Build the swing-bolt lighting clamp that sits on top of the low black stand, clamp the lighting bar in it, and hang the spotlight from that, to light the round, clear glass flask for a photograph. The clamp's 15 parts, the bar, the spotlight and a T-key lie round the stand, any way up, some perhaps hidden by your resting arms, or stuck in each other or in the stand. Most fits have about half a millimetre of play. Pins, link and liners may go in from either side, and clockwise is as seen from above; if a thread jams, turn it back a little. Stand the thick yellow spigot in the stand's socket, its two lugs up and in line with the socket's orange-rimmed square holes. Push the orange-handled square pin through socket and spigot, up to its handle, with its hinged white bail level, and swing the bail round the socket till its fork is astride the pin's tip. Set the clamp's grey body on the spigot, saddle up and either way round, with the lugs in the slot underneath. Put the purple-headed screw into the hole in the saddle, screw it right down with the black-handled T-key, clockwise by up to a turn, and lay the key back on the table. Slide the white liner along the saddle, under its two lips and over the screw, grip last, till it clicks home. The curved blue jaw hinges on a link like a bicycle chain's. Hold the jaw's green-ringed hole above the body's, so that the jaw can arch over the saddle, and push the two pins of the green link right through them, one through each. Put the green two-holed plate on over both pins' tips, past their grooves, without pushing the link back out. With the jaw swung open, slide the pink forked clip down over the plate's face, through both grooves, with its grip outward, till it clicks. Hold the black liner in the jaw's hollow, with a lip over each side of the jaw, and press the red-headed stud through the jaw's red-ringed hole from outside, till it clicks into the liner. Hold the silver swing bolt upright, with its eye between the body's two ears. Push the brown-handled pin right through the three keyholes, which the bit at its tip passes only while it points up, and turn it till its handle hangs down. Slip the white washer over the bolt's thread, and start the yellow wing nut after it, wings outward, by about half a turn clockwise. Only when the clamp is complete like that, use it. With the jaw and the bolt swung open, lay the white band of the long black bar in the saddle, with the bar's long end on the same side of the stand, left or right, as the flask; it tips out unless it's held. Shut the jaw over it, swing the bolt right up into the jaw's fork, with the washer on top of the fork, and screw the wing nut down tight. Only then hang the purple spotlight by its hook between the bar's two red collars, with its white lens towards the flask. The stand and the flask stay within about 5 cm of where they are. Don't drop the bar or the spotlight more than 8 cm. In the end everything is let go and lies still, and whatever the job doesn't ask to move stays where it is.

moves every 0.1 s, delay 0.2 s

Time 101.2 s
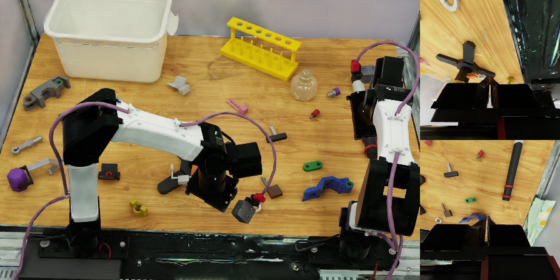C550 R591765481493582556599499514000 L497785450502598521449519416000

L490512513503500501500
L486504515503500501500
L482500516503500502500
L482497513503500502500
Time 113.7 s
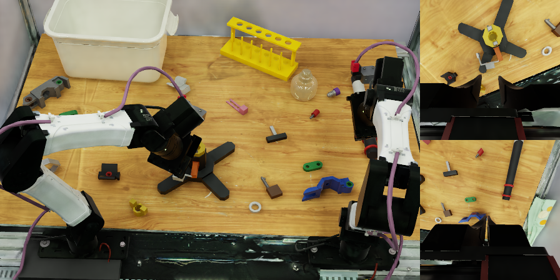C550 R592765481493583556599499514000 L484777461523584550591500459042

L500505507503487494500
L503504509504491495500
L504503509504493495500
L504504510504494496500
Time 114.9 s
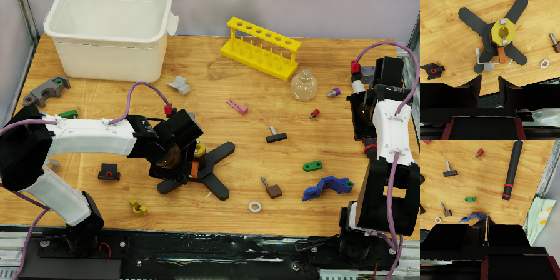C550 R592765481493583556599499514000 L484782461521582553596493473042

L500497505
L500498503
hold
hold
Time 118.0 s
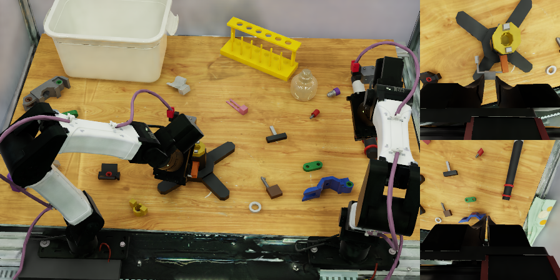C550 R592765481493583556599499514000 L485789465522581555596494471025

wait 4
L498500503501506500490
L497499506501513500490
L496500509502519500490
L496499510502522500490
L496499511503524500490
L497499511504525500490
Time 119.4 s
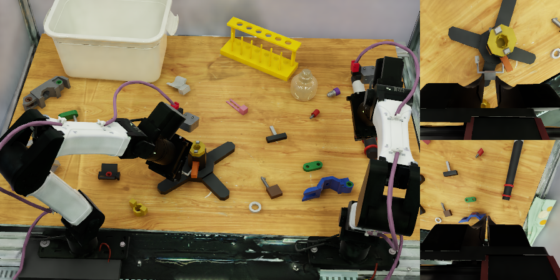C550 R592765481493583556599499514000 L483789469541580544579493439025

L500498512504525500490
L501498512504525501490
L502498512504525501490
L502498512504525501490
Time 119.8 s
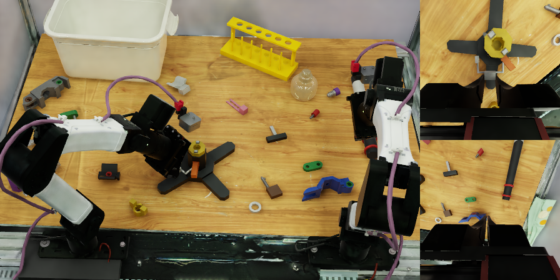C550 R592765481493583556599499514000 L482789473552579534561494421025

L503498512503525501490
L504498512503526501490
L504498512503525501490
L505498512504525501490
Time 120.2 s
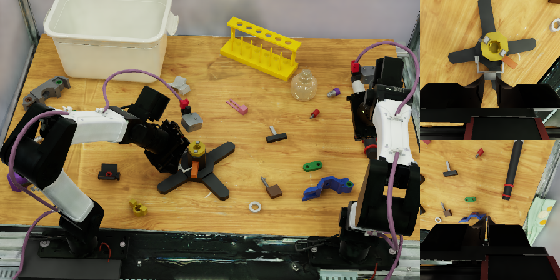C550 R592765481493583556599499514000 L482789476557579523544495410025

L505498511503525500490
L506498511503525500490
L505498508503518500490
L505498508502517500490
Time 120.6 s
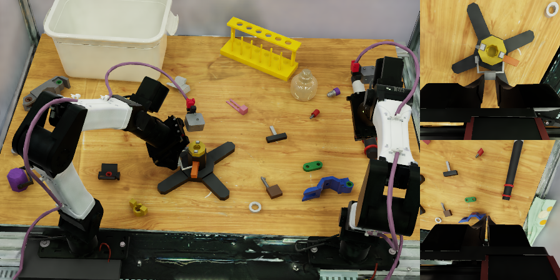C550 R592765481493583556599499514000 L483789479561578511521497402025

L505498508502517500490
L505498507502516500490
L506498507502517500490
L506498507502518500490
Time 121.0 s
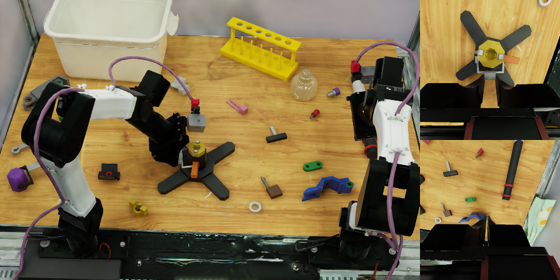C550 R592765481493583556599499514000 L484789481562579501505498400025

L506498506501515500490
L504498504501510499490
L503498502500505499490
L502498502
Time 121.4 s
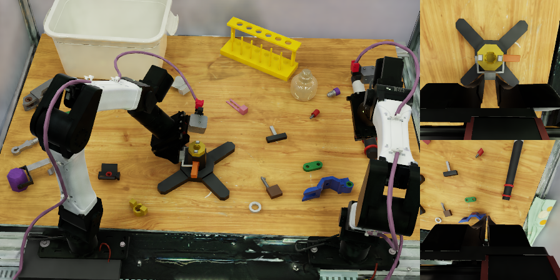C550 R592765481493583556599499514000 L485789482561579494491499400025

L502498502
L502498502
L502498501
L501498501
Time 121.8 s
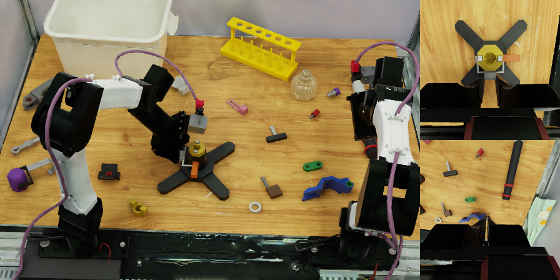C550 R592765481493583556599499514000 L485789483561579493489499401025

L501498501
L501498501
L501498501
L501498501
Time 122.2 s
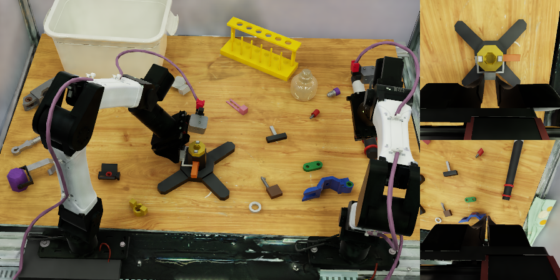C550 R592765481493583556599499514000 L485789483561579492488499401025

L501498501
L501498501
L501498501
L501498501
L501498501
L501498501
L501498501
hold
hold
L501498501
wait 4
L501499501501499499518
L501499501501499499518
L501499501501500499517
L501500497
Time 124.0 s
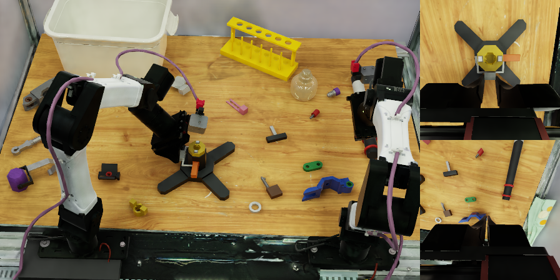C550 R592765481493583556599499514000 L485788484562578493490499400041

L500501494
L500502494
L500502494
L500502494
L499502495
L499502495
L498502496
L498502496
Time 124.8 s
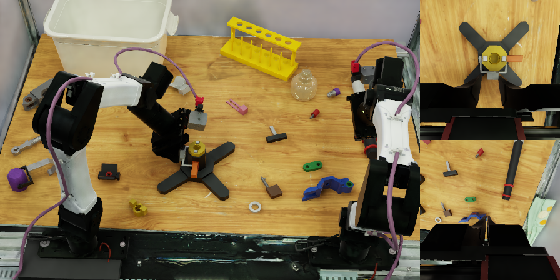C550 R592765481493583556599499514000 L486788484563578494490500401042

L497503496
L497503497
L498503498
L499501499
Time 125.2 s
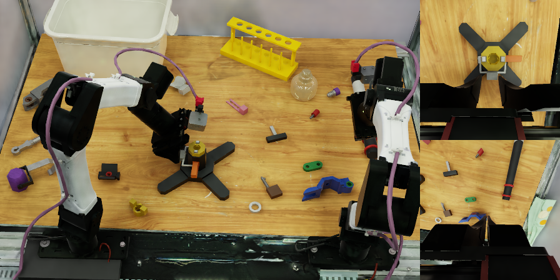C550 R592765481493583556599499514000 L485788483563578493489500401042

hold
hold
L496491500500499501540
L493482501500499501540
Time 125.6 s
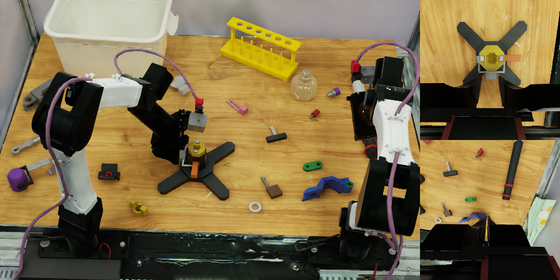C550 R592765481493583556599499514000 L485788483562578493489499401047

L487470504501496500535
L482461509502493500508
L476467519504486499505
L472479524505479498500
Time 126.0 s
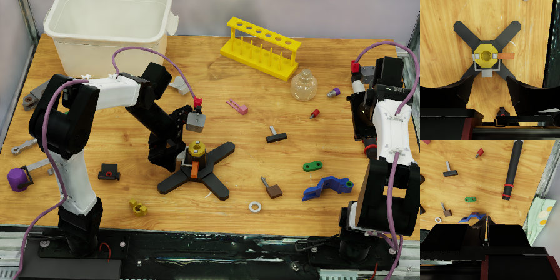C550 R592765481493583556599499514000 L482782482562578494491499400087

L469492525504475498500
L468500524503471498500
L468503527504470499500
L468501531506469498500
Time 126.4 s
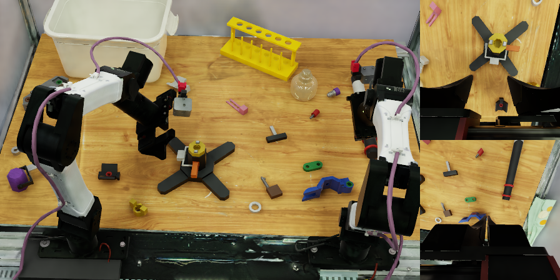C550 R592765481493583556599499514000 L473779486564576509511503401088

L468499533507468498500
L467498535507467497500
L467497535507467497500
L467497535508467497500
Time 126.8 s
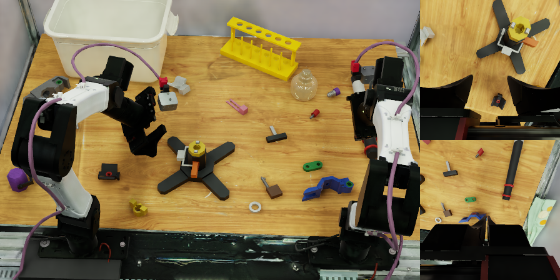C550 R592765481493583556599499514000 L465780491560575529537506407088

L466497535508467497500
L465496535508467497500
L464495536509466497500
L463494536509466497500
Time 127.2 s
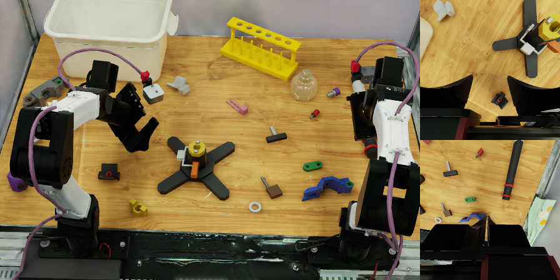C550 R592765481493583556599499514000 L457781495552573544558508419088

L462494535509466497500
L461493536510466497500
L460492536510466497500
L460493535510465497500
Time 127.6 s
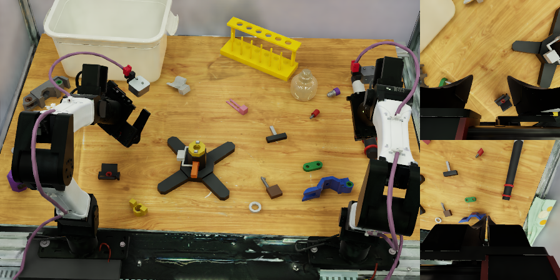C550 R592765481493583556599499514000 L449782501539570560577510437088

L459493535510465497500
L458495534510465497500
L457497533509464496500
L456496533510464496500
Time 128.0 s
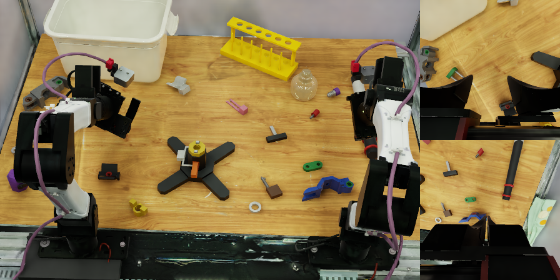C550 R592765481493583556599499514000 L439781508520565573592512464088

L456495532510464496500
L456494532511464497500
L455492532511464497500
L455490533512464497500
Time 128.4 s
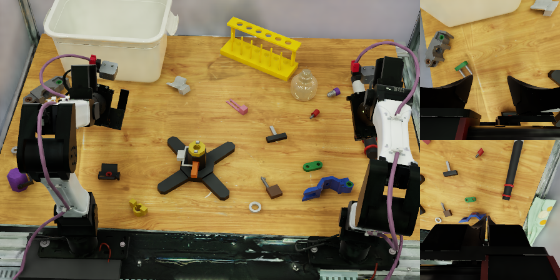C550 R592765481493583556599499514000 L432783512503563578599511487088

L453486535513463497500
L453481538515463497500
L452479539516463498500
L452480537516463498500
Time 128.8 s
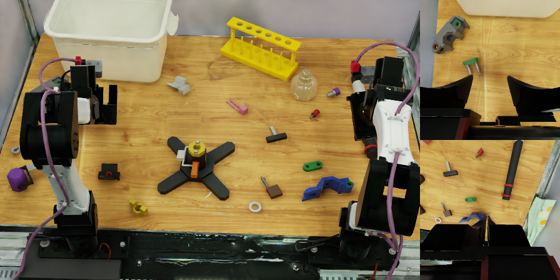C550 R592765481493583556599499514000 L423786517483562576599510514088

L452482534516463498500
L452483533515463498500
L453483531515464499500
L456483528514466499500
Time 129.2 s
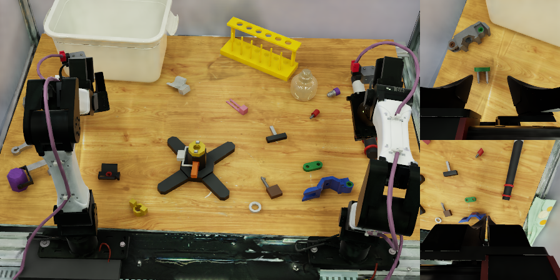C550 R592765481493583556599499514000 L414786524463558573591507540088

L460485523513470499500
L465489518511475500500
L470493514509480500500
L474496512508483501500
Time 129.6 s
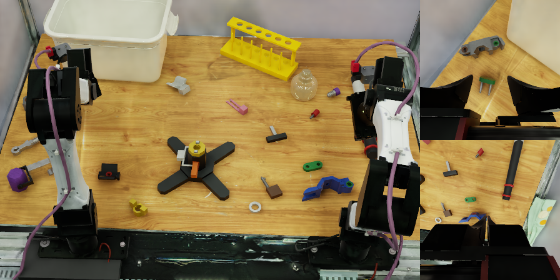C550 R592765481493583556599499514000 L406785530448554566579502561088

L476497512507485501500
L476495513507486501500
L476494514508487502500
L476493513508487502500
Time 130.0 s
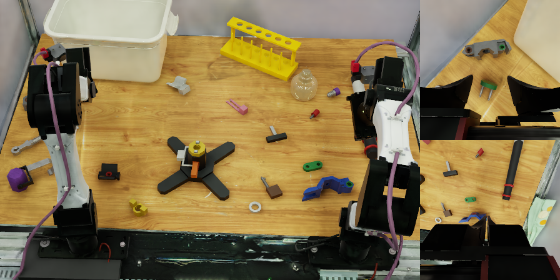C550 R592765481493583556599499514000 L404787531444554563576502565088

L479493512508488502500
L481490512508489502500
L482487512509490502500
L483486511508491502500
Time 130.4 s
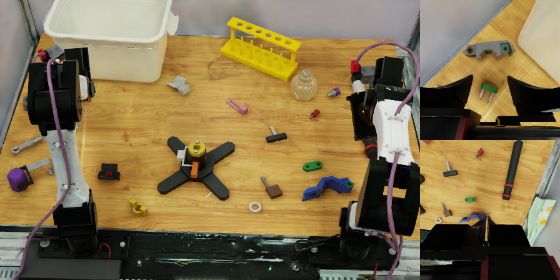C550 R592765481493583556599499514000 L403789531442555561573502568088

L483487511508491502500
L483487511508491502500
L485489510507492502500
L490493506505495502500
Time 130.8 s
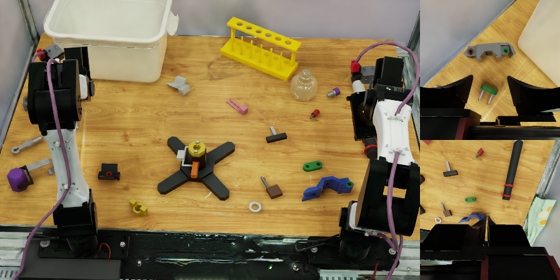C550 R592765481493583556599499514000 L401787533440552560571500571088

L496497502503498501500
hold
hold
L501502498
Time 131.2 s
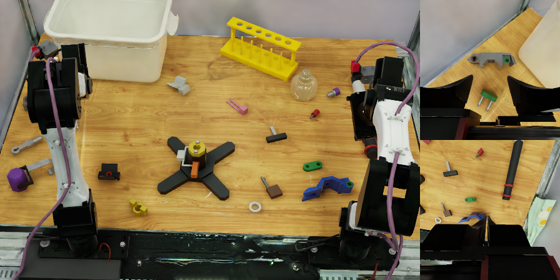C550 R592765481493583556599499514000 L398785535436548560567498574088

L501503498
L501503497
L501503498
L501503498
L502503498
L502503498
L501503498
L502503498
L502503498
L501503498
L501502499
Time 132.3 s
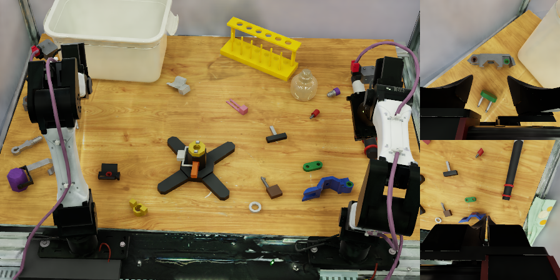C550 R592765481493583556599499514000 L398785535436548560567497574088

hold
hold
hold
L496507506499500501500
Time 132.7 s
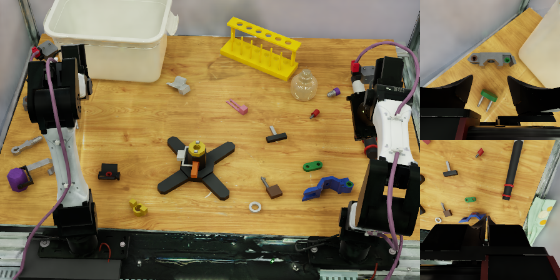C550 R592765481493583556599499514000 L398786535436549560567498574088

L492514510
L489518514498501501500
L488516517
L489505520502502502500
L493494521505502502500
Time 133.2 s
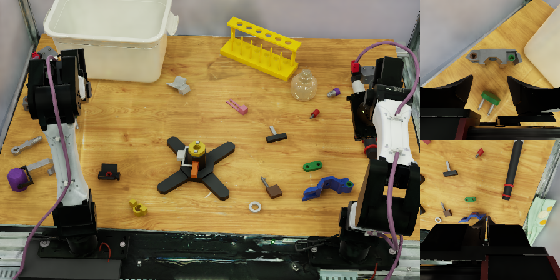C550 R592765481493583556599499514000 L396794534437553557567502574088

L495493520505502502500
L495494518505502502500
L494497517504501502500
L493499515504501502500
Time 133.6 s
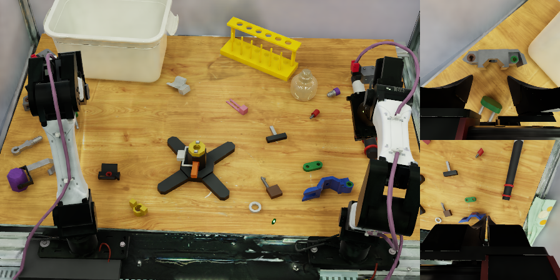C550 R592765481493583556599499514000 L395796537437552558568501573088

L494499515504500501500
L494497515504501501500
L496494515504500501500
L497493513503501501500
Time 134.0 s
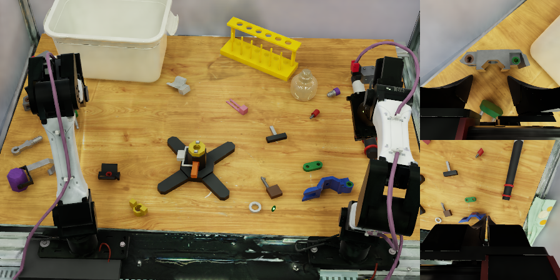C550 R592765481493583556599499514000 L394798537437552558568501573088

L497493512503500502500
L498493511503500501500
L497493511503500501500
L498493509
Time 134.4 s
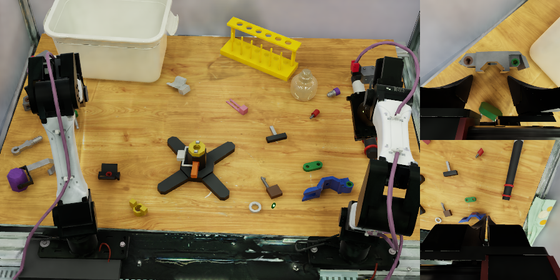C550 R592765481493583556599499514000 L393798538437551559568500573088

L498495506
L499498502
hold
hold
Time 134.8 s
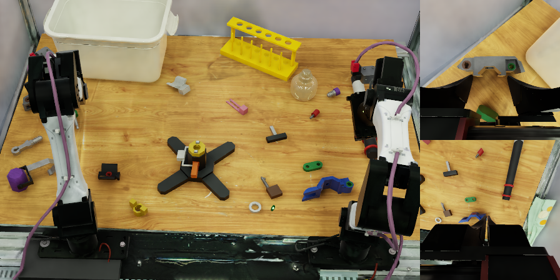C550 R592765481493583556599499514000 L393796541437549560569499573088

hold
L500500500500500501460
L500500500500500501460
L499500499499500500460
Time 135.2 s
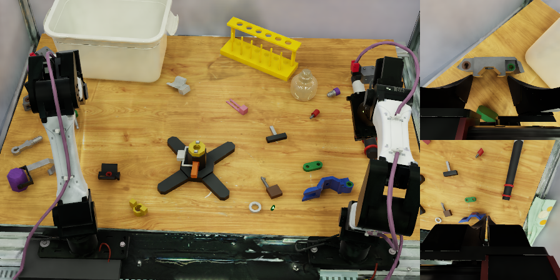C550 R592765481493583556599499514000 L393796541437549560569499573078

L500500499499500500460
L500500499499500500460
L500500499499500500460
hold
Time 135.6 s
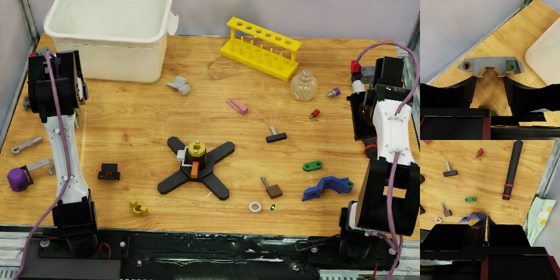C550 R592765481493583556599499514000 L393796541437549560569499573068

hold
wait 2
R493500500500494500500 L501486499
R487501500500489501500 L503471498
R481501500500485501500 L504459497
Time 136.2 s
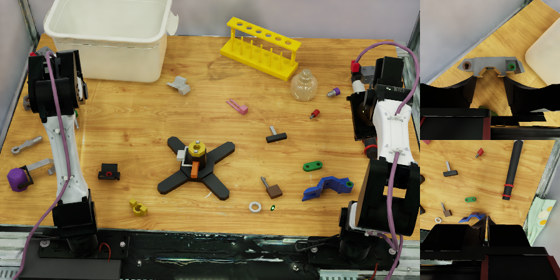C550 R591765481493583556599499515000 L393796541437550560569500573068

R474502499500479501500 L516455490499498495490
R470502498500475501500 L526451488500497490490
R470502497500474501500 L537456484499495486490
R472503496499475501500 L544466480498494483490
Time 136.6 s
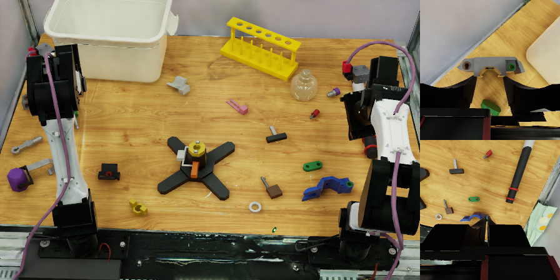C550 R586766481485582555596499529000 L394789538438555556568503573068

R475502495499477501500 L545476477496493482490
R476502495499478501500 L545483473495492481490
R475500495499478502500 L545483471494492480490
R476499496499479502500 L544482472496492481490
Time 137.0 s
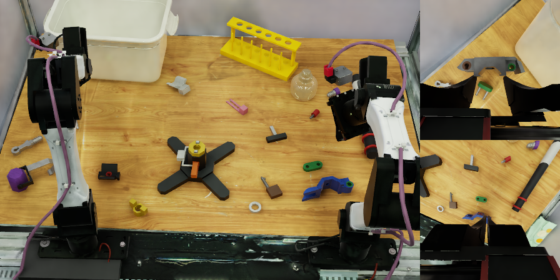C550 R579767481473582550588499548000 L405782533444566550565498576068

R475499496500478502500 L546479472496492481490
R475497497500478502500 L547478472496491480490
R476497496500479502500 L545479473496491481490
R475496496500479502500 L545480472495491480490
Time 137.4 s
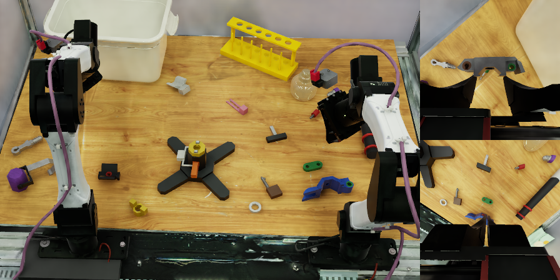C550 R573768480464583543577500564000 L417778526453578541560494580068

R475497496500478502500 L546481469495491480490
R476497495500479502500 L544482470495491481490
R476497495500479502500 L546481469494491481490
R475497495500478502500 L547480470494491480490
